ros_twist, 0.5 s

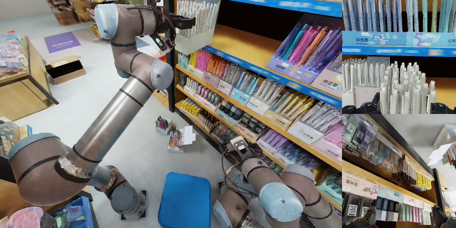R 150 -230 423, 86 -12 -50, 11 99 -5, 88. L 462 -45 820, 55 -82 -16, -83 -56 0, 67. Camera -129 68 966, 65 -4 -76, -9 -100 -3

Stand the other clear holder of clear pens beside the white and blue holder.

right_twist: {linear: {x: 0.000, y: 0.000, z: 0.000}, angular: {x: 0.00, y: 0.00, z: 0.00}}
right_gripper: {position: 0.088}
left_twist: {linear: {x: 0.001, y: 0.001, z: -0.001}, angular: {x: 0.00, y: 0.00, z: 0.00}}
left_gripper: {position: 0.027}
